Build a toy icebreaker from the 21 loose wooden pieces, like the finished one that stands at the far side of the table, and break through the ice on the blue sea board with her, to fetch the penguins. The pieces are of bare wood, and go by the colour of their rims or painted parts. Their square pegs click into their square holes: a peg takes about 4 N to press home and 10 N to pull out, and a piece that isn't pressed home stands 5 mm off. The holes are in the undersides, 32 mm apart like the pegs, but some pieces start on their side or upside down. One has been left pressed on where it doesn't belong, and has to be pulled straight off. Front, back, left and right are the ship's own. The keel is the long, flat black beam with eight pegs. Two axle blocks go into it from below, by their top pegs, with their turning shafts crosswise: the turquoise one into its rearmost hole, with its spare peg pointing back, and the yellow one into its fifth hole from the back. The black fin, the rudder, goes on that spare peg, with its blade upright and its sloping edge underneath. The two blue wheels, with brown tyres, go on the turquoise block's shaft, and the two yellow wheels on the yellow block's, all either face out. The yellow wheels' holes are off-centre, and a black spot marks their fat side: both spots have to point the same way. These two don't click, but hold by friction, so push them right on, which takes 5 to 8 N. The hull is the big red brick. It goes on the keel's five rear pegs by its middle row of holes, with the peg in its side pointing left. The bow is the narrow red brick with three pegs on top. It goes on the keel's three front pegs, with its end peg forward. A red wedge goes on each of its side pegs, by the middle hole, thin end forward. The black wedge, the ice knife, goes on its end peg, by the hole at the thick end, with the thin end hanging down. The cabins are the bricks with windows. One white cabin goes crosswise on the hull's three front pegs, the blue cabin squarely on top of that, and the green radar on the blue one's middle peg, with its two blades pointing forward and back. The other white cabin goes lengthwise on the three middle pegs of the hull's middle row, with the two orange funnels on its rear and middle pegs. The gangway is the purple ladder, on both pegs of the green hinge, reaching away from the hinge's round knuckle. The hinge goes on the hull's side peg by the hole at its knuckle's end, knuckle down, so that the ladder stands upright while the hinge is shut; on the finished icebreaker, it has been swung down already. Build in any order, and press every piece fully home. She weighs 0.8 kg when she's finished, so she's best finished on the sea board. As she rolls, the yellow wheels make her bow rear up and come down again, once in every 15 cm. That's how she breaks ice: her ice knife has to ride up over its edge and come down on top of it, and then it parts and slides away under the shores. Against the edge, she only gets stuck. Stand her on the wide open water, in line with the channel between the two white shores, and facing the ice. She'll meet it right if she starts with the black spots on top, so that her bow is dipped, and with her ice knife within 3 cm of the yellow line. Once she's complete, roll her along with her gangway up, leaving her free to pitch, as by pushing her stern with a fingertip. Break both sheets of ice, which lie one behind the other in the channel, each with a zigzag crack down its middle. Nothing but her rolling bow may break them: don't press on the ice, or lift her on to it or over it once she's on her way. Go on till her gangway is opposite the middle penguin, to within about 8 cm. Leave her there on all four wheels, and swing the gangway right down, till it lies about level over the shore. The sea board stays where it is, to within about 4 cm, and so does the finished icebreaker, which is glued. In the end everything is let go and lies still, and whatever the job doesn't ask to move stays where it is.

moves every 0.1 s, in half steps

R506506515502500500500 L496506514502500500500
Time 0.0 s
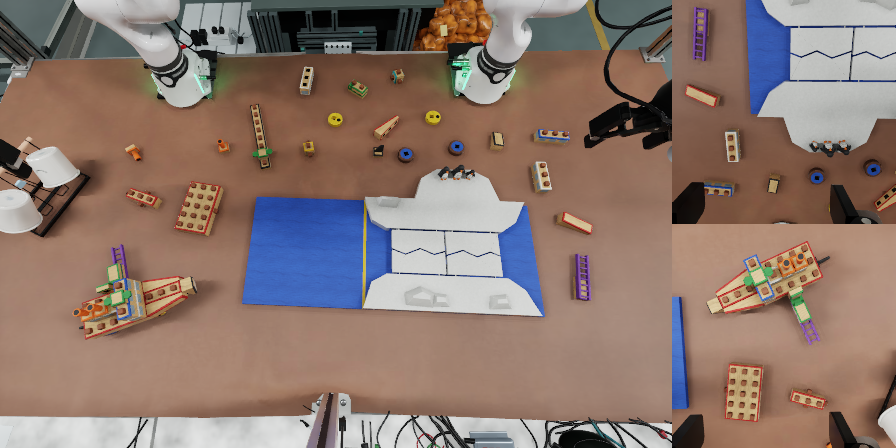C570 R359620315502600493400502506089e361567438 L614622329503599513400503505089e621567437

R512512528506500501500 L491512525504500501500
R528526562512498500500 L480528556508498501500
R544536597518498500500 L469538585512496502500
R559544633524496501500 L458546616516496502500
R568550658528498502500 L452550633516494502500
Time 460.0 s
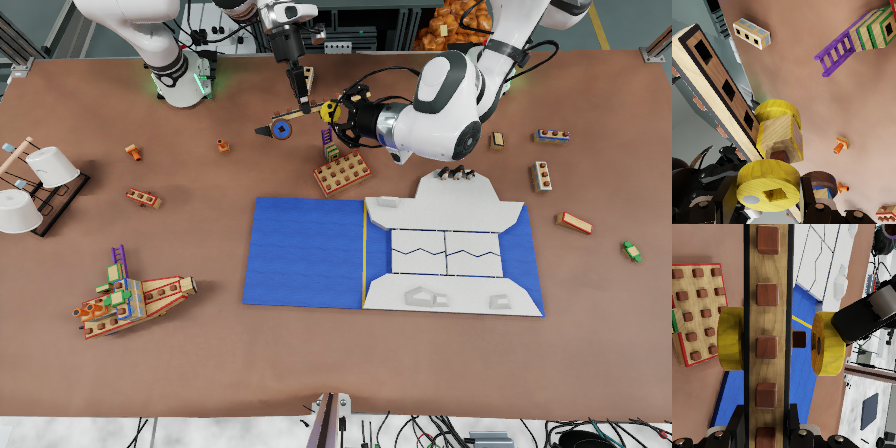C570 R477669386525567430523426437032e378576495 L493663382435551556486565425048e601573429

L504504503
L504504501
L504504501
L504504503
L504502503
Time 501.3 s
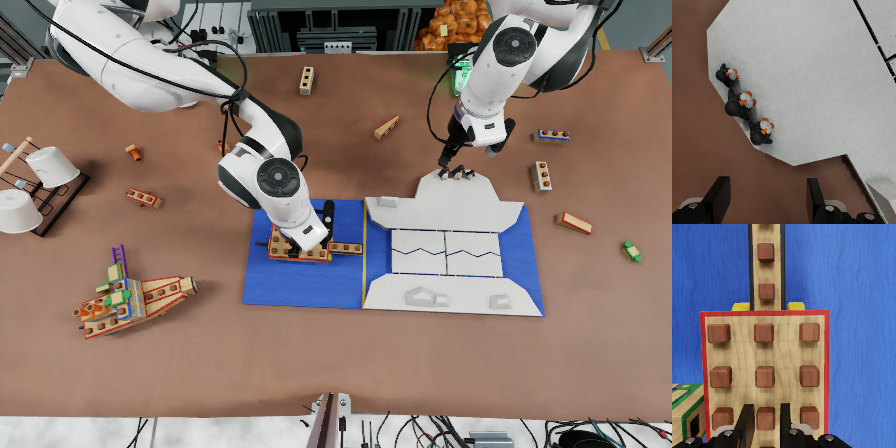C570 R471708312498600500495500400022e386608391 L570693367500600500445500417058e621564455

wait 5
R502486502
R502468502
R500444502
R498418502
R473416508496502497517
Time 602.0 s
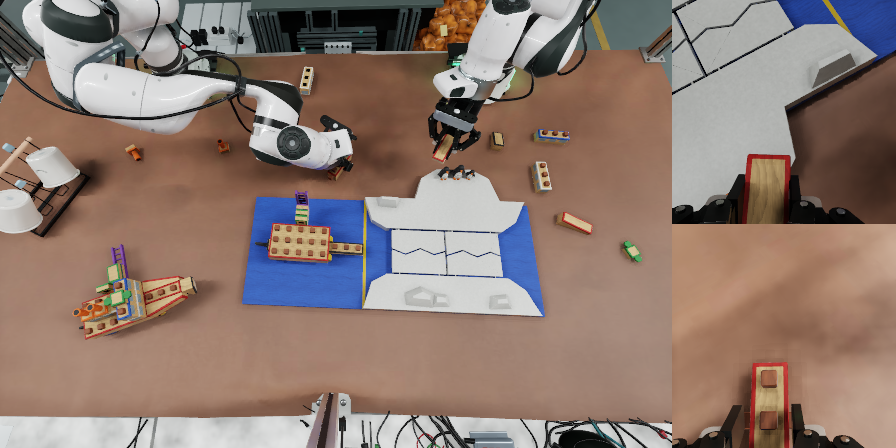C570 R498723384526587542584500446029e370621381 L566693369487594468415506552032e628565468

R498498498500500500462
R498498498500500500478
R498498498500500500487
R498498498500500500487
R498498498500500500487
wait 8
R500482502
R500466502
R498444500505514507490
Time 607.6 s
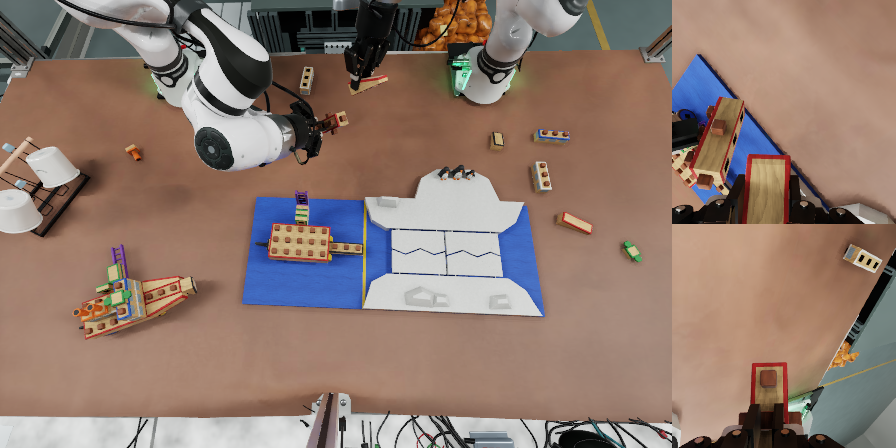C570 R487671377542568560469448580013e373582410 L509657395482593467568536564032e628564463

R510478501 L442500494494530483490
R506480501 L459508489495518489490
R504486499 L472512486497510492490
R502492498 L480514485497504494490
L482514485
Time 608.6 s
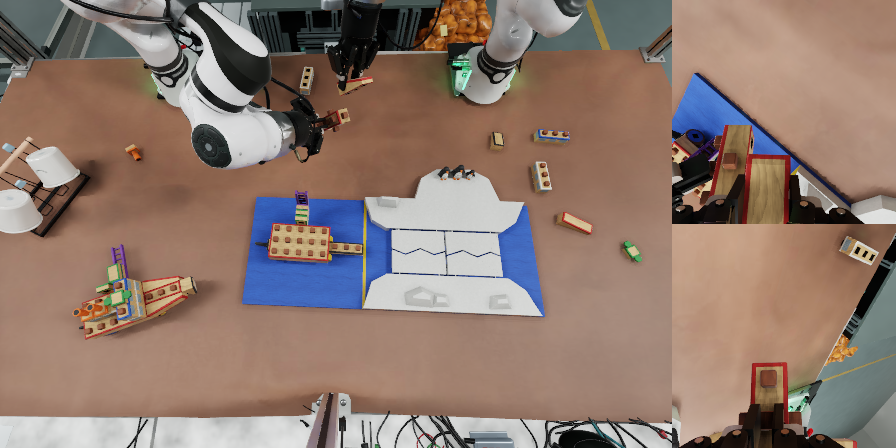C570 R488667377543567560470448580012e374581411 L502657394484593467579532552032e621564459

L498500498
L502496498
L506494501
L508496501
L508496501
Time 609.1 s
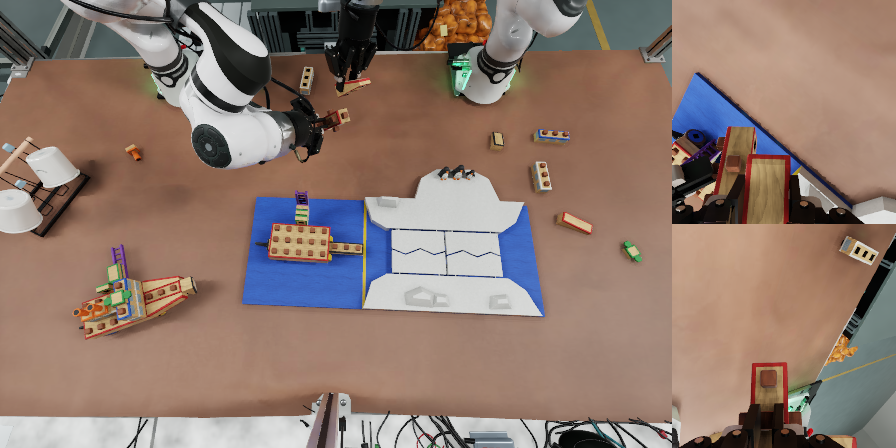C570 R488667377543567560470448580012e374581411 L501657394485593467579532553032e620564458

L508496501
L508496501
L508496501
L508496503
L506498503
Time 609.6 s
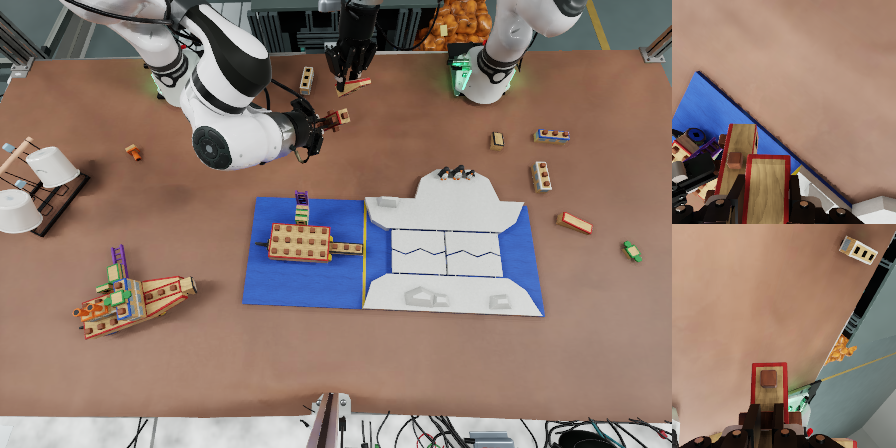C570 R488668377543567561470447579012e374581411 L501657394485593467578532553032e620564458

L506498503
L506502503
L506504503
L504504503
hold
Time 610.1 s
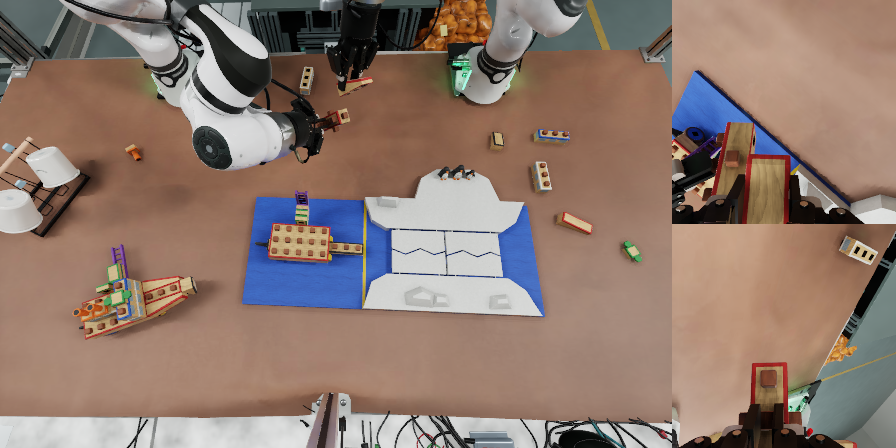C570 R488668377543567561470447579012e374581411 L502657394485593467578532553032e620564459

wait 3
L486508498
L474516497
L456528496
L438542494
L421554489504500503490
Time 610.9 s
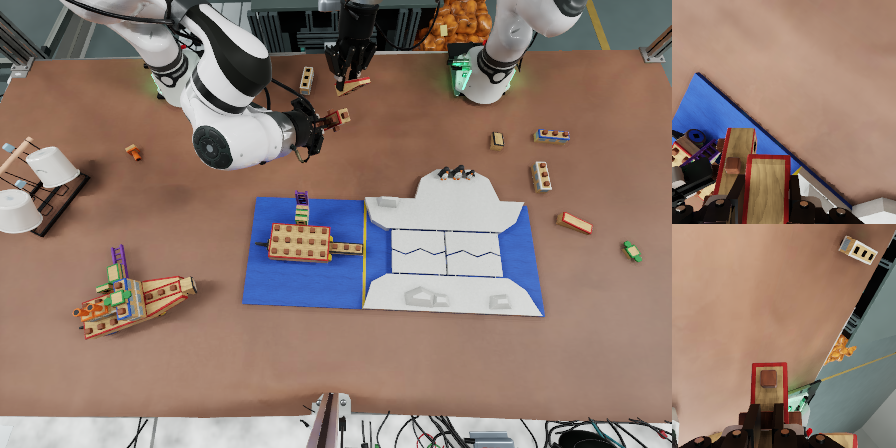C570 R488668377543567561469447579012e374581411 L500659395484593466578533553032e619564458

L409558486
L408558478
L409556474
L427548470
L446540469
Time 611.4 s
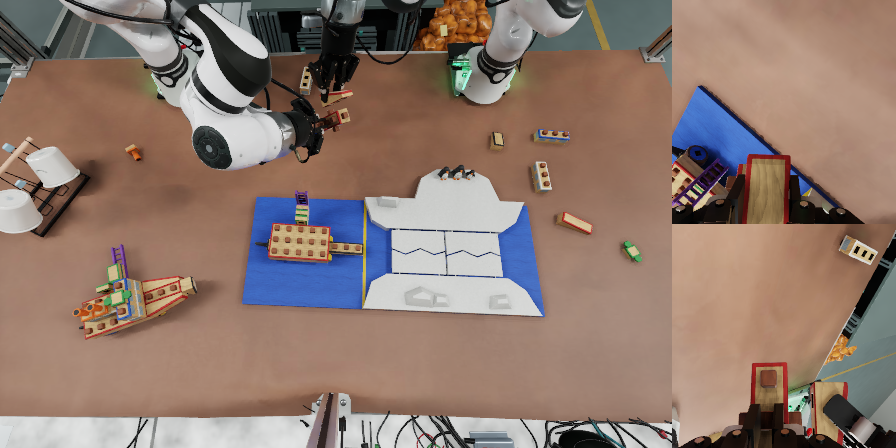C570 R488668377543566561469447579012e374581411 L491667394484593467578532553032e609565453

L461528473
L471516478
L472510484
L473508488
L473508488
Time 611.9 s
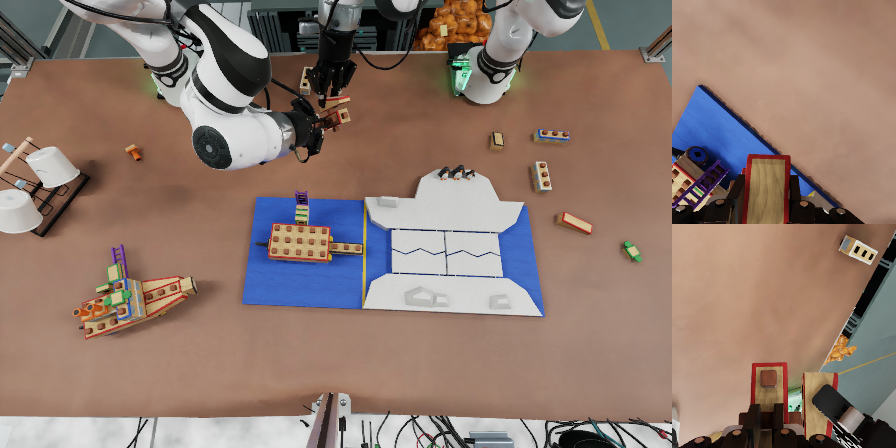C570 R488668377543566561469447579012e374581411 L490669392484593467578532554032e606566451

L473510490
L475510491
L481510491
L487508494
L494504497
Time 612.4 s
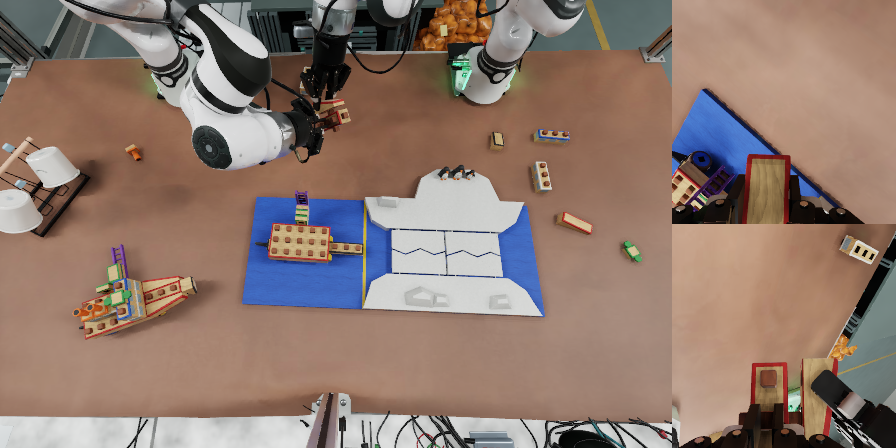C570 R488668377544567561470448580012e374581411 L486670391484593468578532553032e603567450

hold
L506496501
L508496501
L508496501
L508496501
L508496501
L508496501
L508496501
L508496501
L505490505500496498490
L503484510501492496490
L502482512501490494490
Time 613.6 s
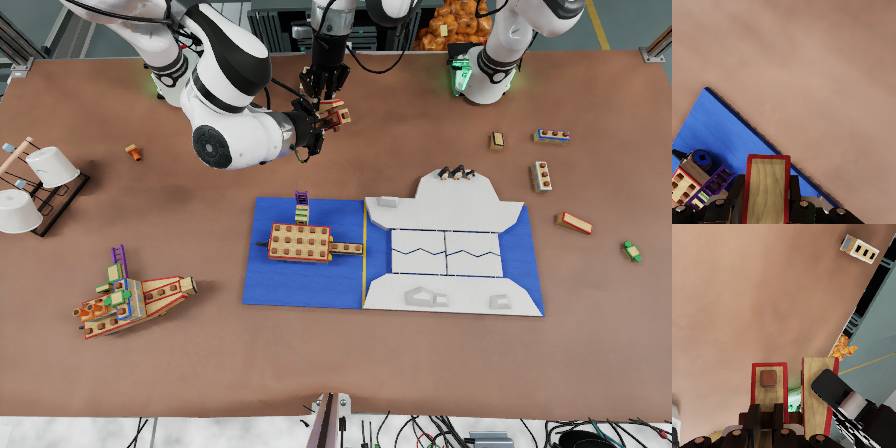C570 R488667377544567560470448580012e374581411 L486670390484593467577532555032e602567449

L498480514501490494490
L499490508501492494490
L500500500501496496490
L502506500
L500506500
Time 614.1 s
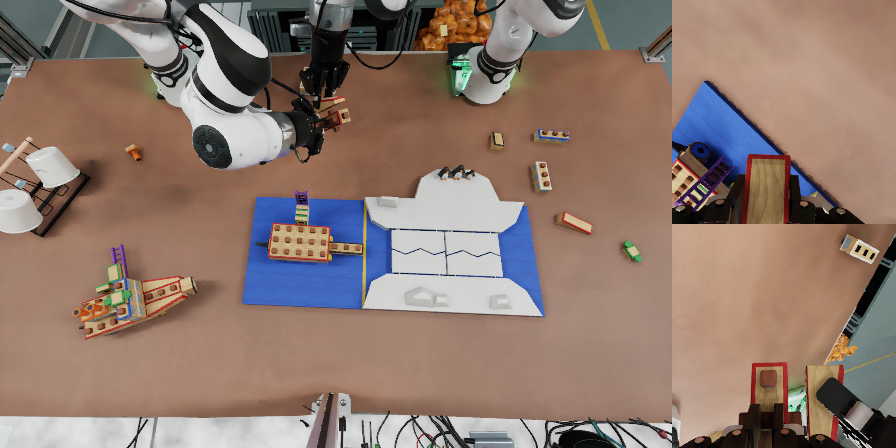C570 R488667377544567560470448580012e374581411 L486668390486593467575532558032e603567450

L500506500
L500506500
L500506502
L500506502
L500506502
L498504502
L496504501
L494504501
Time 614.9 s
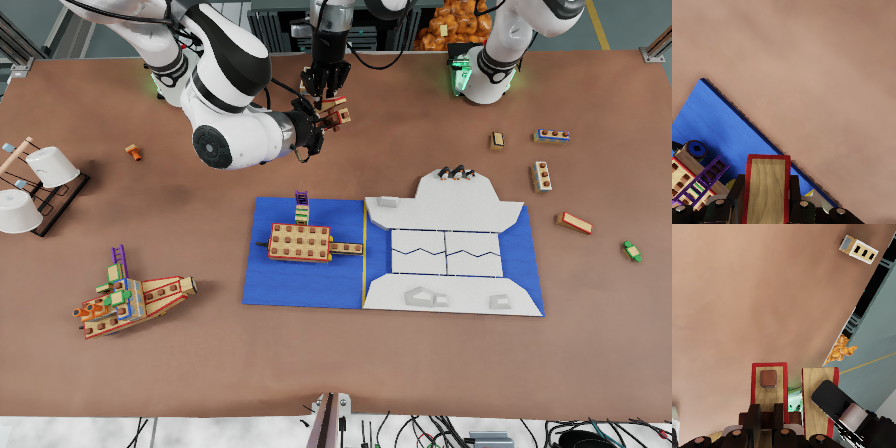C570 R488668377543567561469448579012e374581411 L487668390487594467575531558032e603567450

L494502501
L494502501
L494502501
L494502501
L496500501
hold
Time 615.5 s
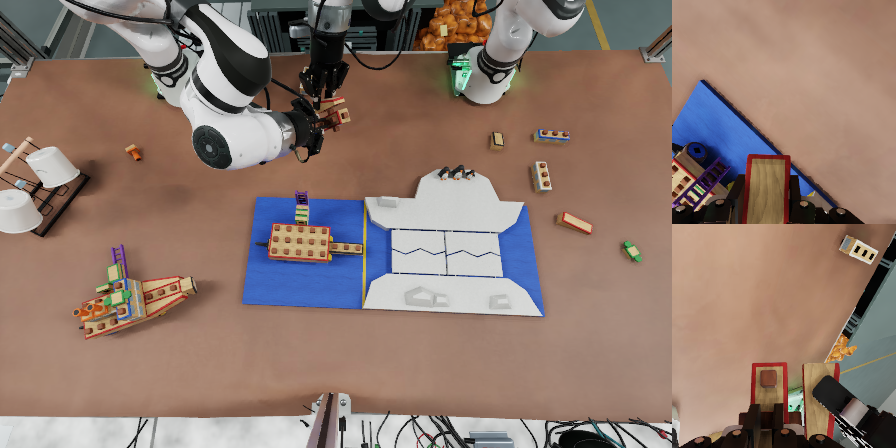C570 R488668377544567561469447579012e374581411 L486669390488594467576530558032e602567449

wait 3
L504500503
L504500503498502502490
L506502503496504501490
L506504503496506501490
L508506501
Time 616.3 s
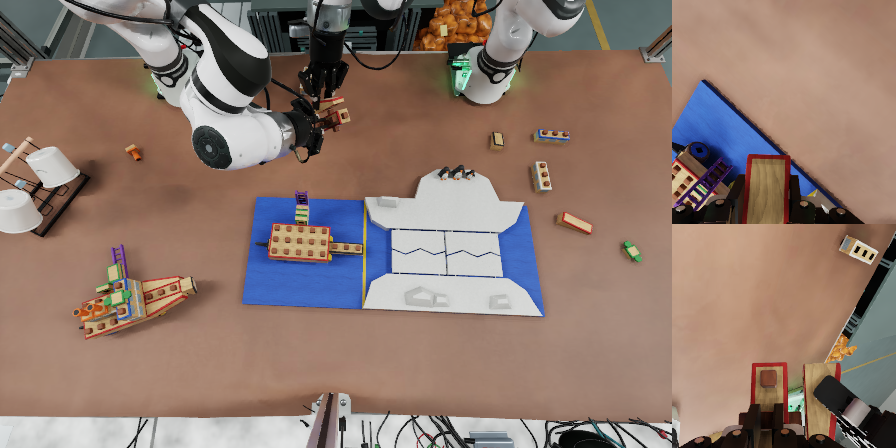C570 R488668377544567561470447579012e374581411 L486668390488593466576531557032e601567449

L508508499
L509510495
L509510491
L510510489
L510512487
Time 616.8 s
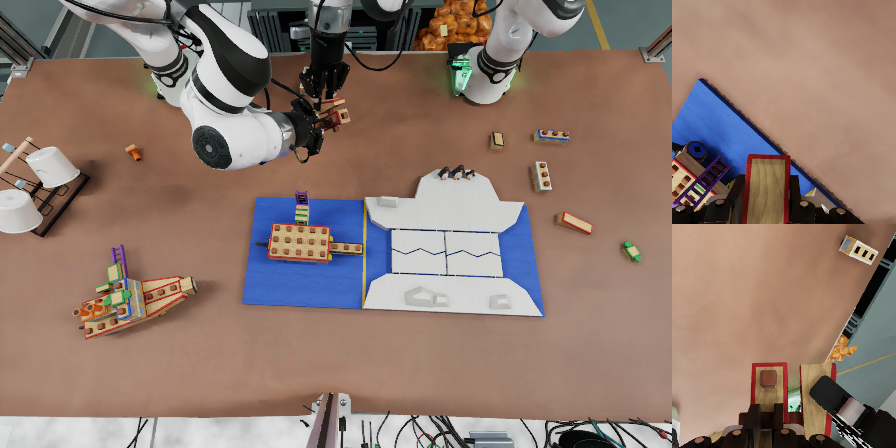C570 R488668377543567561470448579012e374581411 L487669390488593466577530557032e601567449

L508510489
L508510489
L510508489
L510508489
L510508489
L510508489
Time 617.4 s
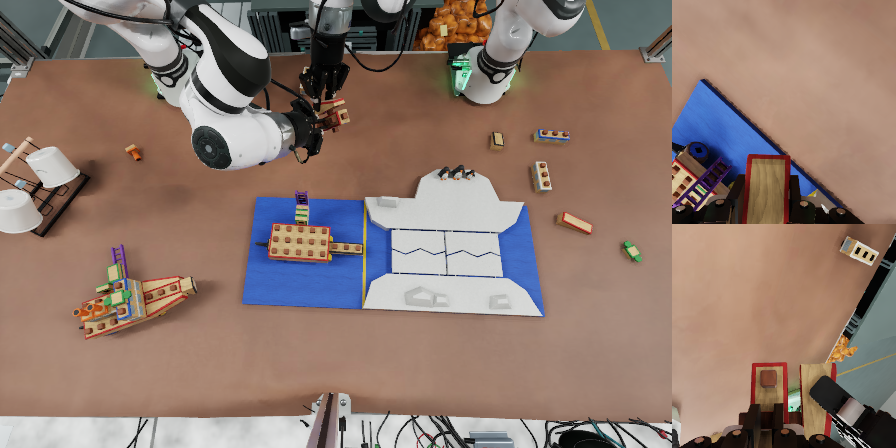C570 R487668377543567560470448580012e374581411 L486670390487593466577531556032e601567449

L509508491
R503498504 L511506491
R503498504 L513502494
L508496497
L506494501
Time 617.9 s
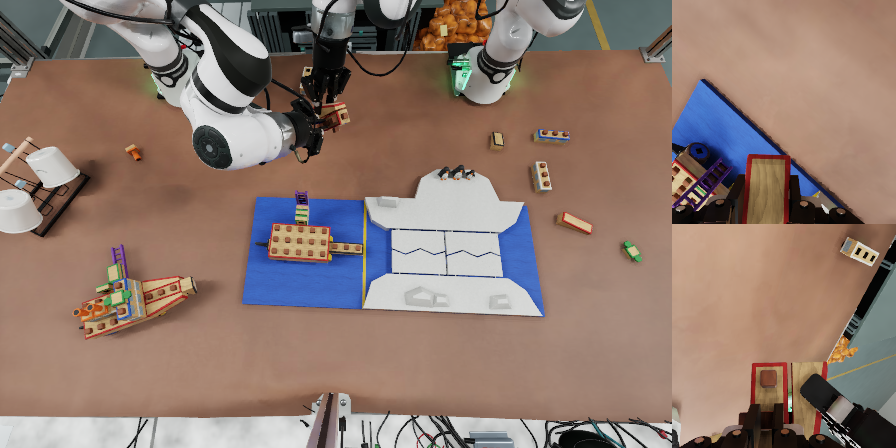C570 R488668377543567560470448580012e374581411 L487671388486593466577532555032e602567449

L506494501
L506494501
L506494501
L506496501
L506496501
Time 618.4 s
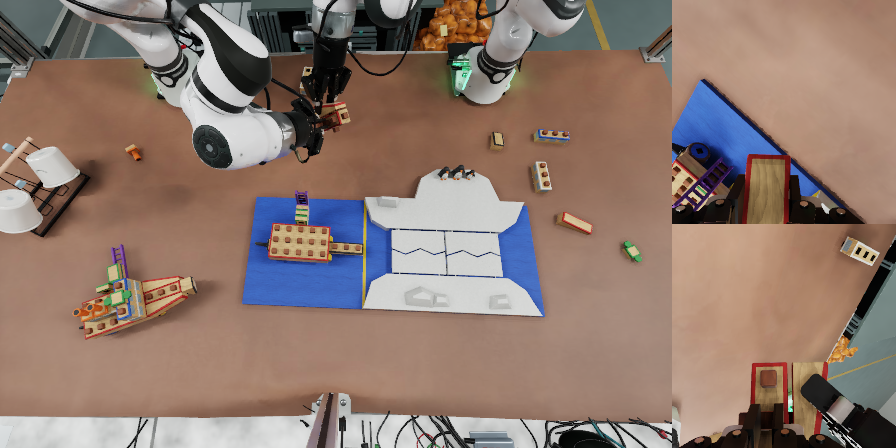C570 R488668377543567560469448580012e374581411 L487671388486593466577532555032e602567449

L504496501
L504498501
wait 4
L502498500500496498490
L504498499
L504500497
L507504491
L510510483500498500490
L513514478
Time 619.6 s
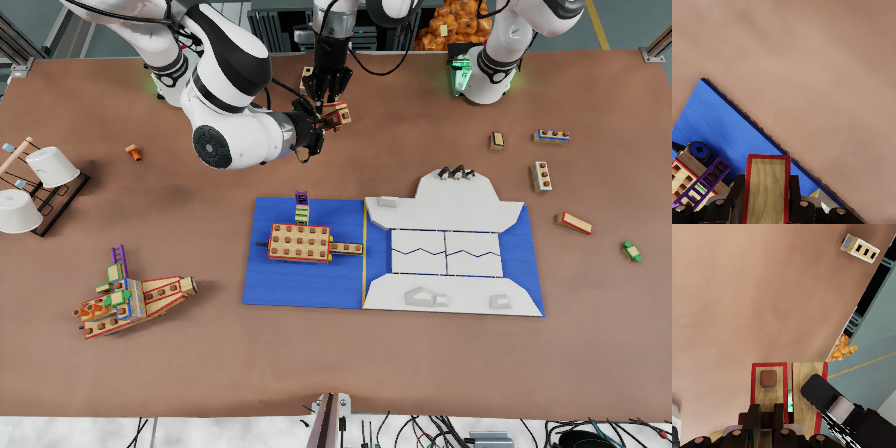C570 R488668376544567560470448580012e374581411 L488671388486593466577532555032e602567449

R496502503 L516518474498500500490
R495500505 L513516476
R493498507 L511514477
R493496509 L511512479
R493496509 L511512479
R493496509 L505504491500496500490
R493496509 L500496502502494498490
R493496509 L499492508502494498490
R493496509 L496488514502494498490
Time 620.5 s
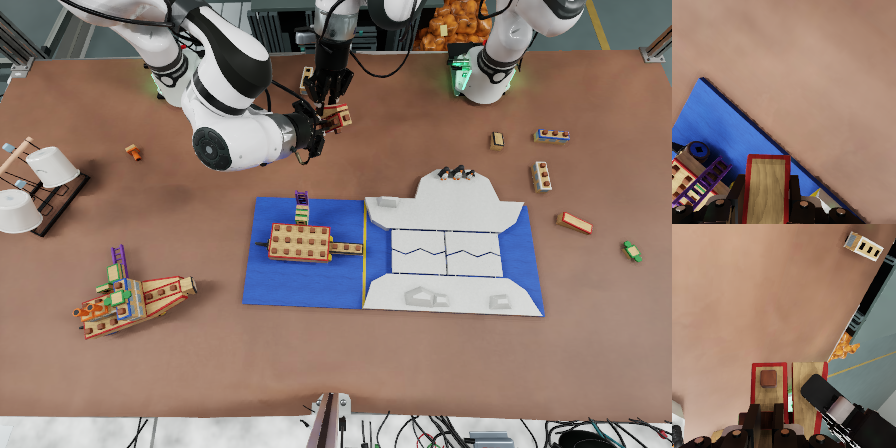C570 R489668376545566560470448580013e374581410 L488671388486593466578532554032e603567449

R493496509 L496488514502494498490
R493496507 L494488511502494498490
R492498503 L495490507502492498490
R494498501 L495490505502492500490
R494498499 L497490504502492500490
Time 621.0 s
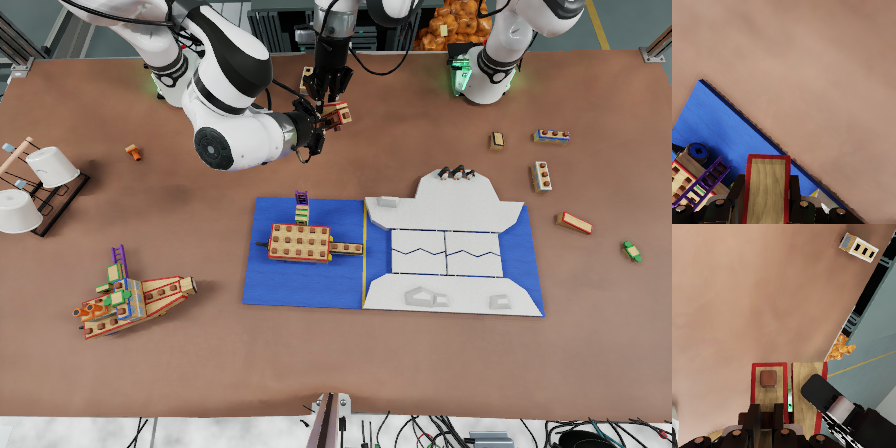C570 R489668377544566561469447579013e374581410 L488671389486593466578532554032e603567450

R494498499 L497490504502494498490
R494500497 L498490502502494498490
R494500497 L498492502502494498490
R492500497 L496492501502494500490
R492502497 L496494501
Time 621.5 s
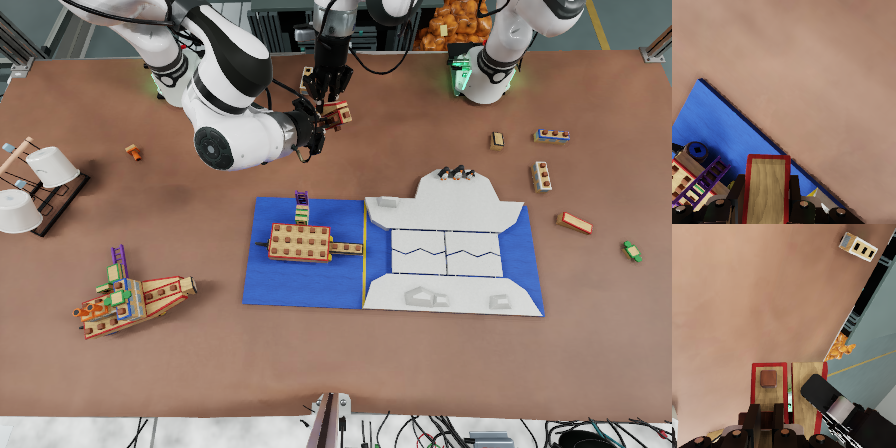C570 R489667377544566561469447579013e374581410 L488671389486593466577532555032e603567450

R492502497 L496494501
R492502497 L496494501
R492502497 L496494501
R492502497 L496494501
R492502497 L496494501
R493502495 L496494499
